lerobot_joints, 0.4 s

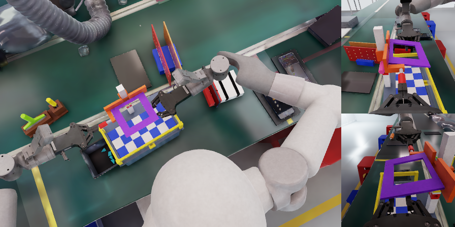R joints 56 62 -73 -102 65 -4 55, 344 -14 215, -12 98 -18, 99 12 0, 21. L joints -53 80 64 -100 -69 -2 -65, 363 176 240, 11 -96 -26, -99 -11 1, 0. Camera 90 43 1037, 26 -12 -96, -42 -91 0
{"right_j1.pos": 56.3, "right_j2.pos": 61.6, "right_j3.pos": -73.2, "right_j4.pos": -102.4, "right_j5.pos": 64.6, "right_j6.pos": -3.9, "right_j7.pos": 54.7, "right_grip.pos": 30, "left_j1.pos": -53.3, "left_j2.pos": 79.9, "left_j3.pos": 63.9, "left_j4.pos": -100.1, "left_j5.pos": -68.9, "left_j6.pos": -2.3, "left_j7.pos": -65.3, "left_grip.pos": 0}

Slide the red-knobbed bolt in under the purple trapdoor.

{"right_j1.pos": 56.8, "right_j2.pos": 62.6, "right_j3.pos": -72.7, "right_j4.pos": -103.7, "right_j5.pos": 65.3, "right_j6.pos": -3.0, "right_j7.pos": 54.4, "right_grip.pos": 31, "left_j1.pos": -53.8, "left_j2.pos": 80.0, "left_j3.pos": 64.5, "left_j4.pos": -100.1, "left_j5.pos": -69.0, "left_j6.pos": -2.4, "left_j7.pos": -65.2, "left_grip.pos": 0}
